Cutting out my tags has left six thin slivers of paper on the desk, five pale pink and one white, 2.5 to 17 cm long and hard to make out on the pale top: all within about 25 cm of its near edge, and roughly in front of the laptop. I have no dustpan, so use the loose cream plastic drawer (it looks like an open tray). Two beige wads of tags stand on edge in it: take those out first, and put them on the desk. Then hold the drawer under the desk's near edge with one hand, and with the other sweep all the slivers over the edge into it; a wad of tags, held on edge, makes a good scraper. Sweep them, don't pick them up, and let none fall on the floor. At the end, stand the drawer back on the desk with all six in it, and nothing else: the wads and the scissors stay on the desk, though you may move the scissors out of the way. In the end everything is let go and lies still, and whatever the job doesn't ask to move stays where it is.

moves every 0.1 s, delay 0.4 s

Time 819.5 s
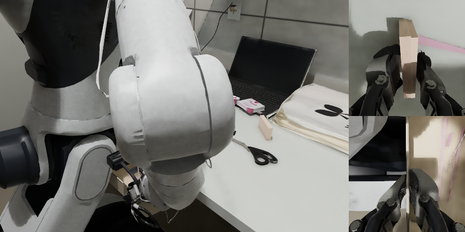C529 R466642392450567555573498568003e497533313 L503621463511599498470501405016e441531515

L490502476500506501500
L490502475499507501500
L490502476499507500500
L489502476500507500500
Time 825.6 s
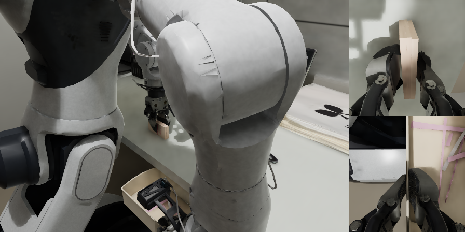C529 R490642358450566556573498568003e510521312 L484621443503599488427494432016e446527513

R498470491
R497471493
R494470493
R496466496
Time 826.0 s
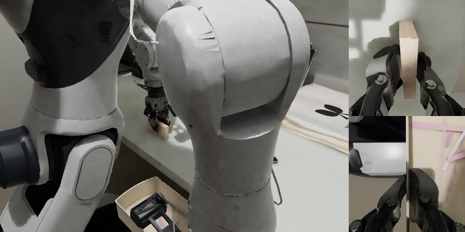C529 R487640348451567556574498568003e511518312 L484621443503599488427494432016e446527513

R495462498
R496461496
R501462499
R503465502
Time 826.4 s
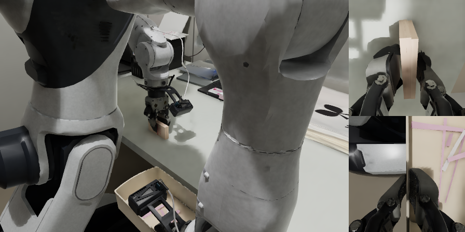C529 R488628347451567556574497568003e518506313 L484621443503599488427494432016e446527513

R511472511
R519479519
R516488516
R517496518
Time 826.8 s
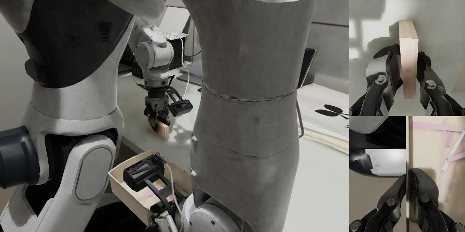C529 R487611346450567555573498568003e509491310 L484621443503599488427494432016e446527513

R521501523
R527502530
R526502530
R526502530
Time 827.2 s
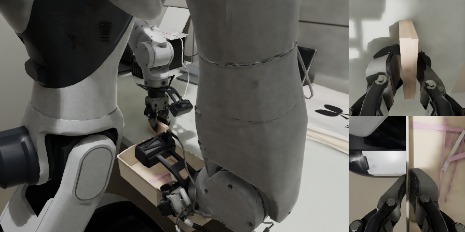C529 R492606352450567555573499568003e506486310 L484621443503599488427494432016e446527513

R526501530
R527501529
R527502529500500500498
R526503527
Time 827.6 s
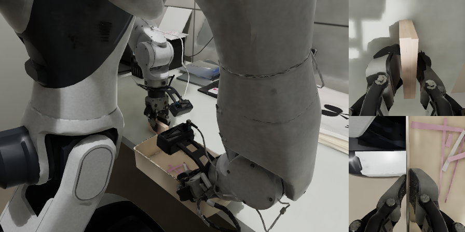C529 R503607363450567555573499568003e509491310 L484621443503599488427494432016e446527513

R517501518
R514503514
R514506514
R514506515
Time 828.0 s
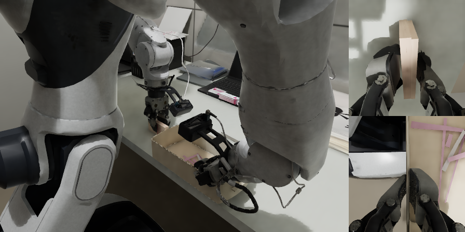C529 R511607373450567555574500568003e514495311 L484621443503599488427494432016e446527513

R511505512
R508504509
R504502505
R501504501
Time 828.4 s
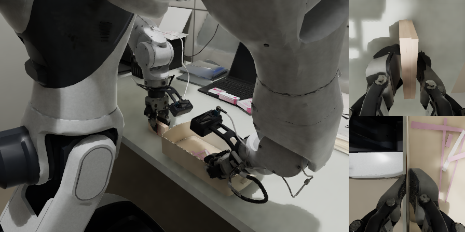C529 R517609379450567555573499568003e518499313 L484621443503599488427494432016e446527513

R501506500
R501507500
R501507501
R500507500
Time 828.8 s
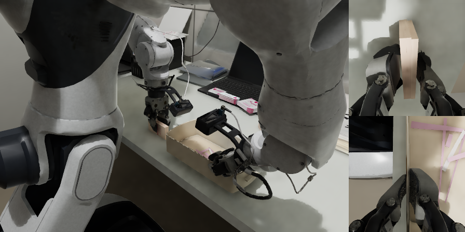C529 R520610382450567555573499568003e521501315 L484621443503599488427494432016e446527513

R500506500
R500504500
R500502501
hold
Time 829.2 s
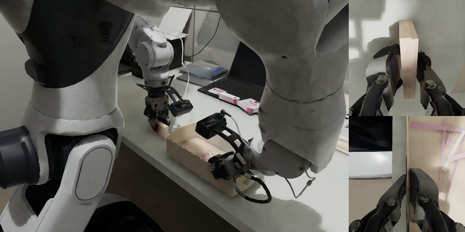C529 R520613382450567555573499568003e523502316 L484621443503599488427494432016e446527513

hold
hold
R501501500500500500540 L499500500500500500535
R501501500500500500540 L499499500500500500535
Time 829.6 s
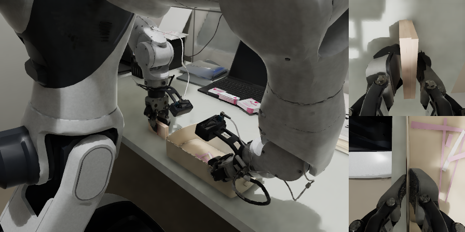C529 R520614382450567555573499568003e524503317 L484621443503599488427494432016e446527513

R501499500500500500538 L501497500500500500524
R500498500500500500519 L502496501500500500506
R501477502500500500511 L501475504
R502457504500500499506 L501454507500499499500
R509450518500501497536 L502450521498499493537
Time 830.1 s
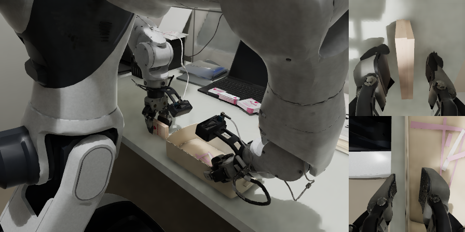C529 R520614382450567555573499568043e523502316 L484621443502599488426493433049e446526514

R512453527498500497534 L499456534497500489537
R514454533498499497540 L496459543497499489540
R514456532499500497538e499493500 L496459543496499489540e440477534
R509473520500500497527e503492502 L498475527498499493528e460489519
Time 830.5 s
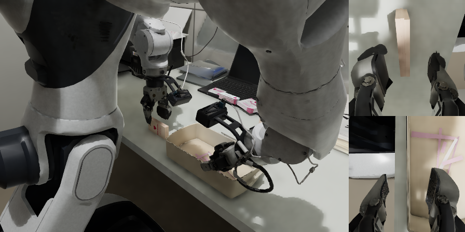C529 R520603383449567554574501568059e517499313 L483610444503599487426493433056e443522518

R502493504499499499512 L500491509499499497513
L501497500
L502498502
L502499501
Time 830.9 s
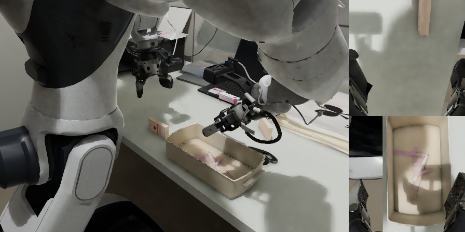C529 R525586395452570553574501567113e513497311 L481595459516597482426500432113e427513531

L501499501
hold
hold
hold
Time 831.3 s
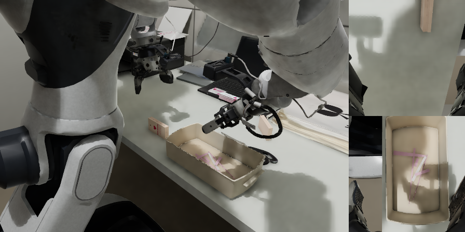C529 R525585395452571552574501568119e513496311 L481594460518597481426500432119e423512532

hold
hold
hold
hold
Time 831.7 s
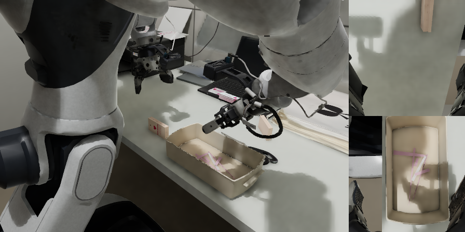C529 R525585395452571552574501568119e513496311 L481594460518596481426500432119e423512533

hold
hold
hold
hold
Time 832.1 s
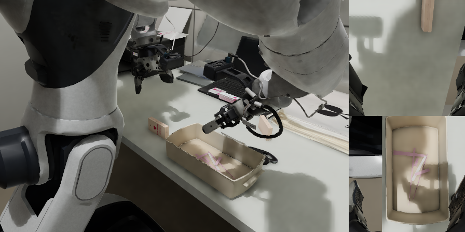C529 R525585395452571552574501568119e513496311 L481594460518596481426501432119e423512533

hold
hold
hold
hold
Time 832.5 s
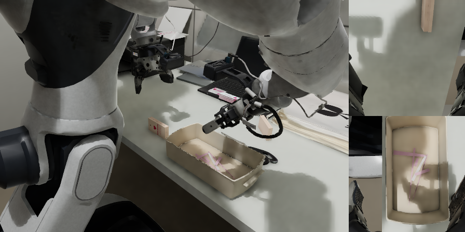C529 R525585395452571552574501568119e513496311 L481594460518596481426501432119e423512533

done
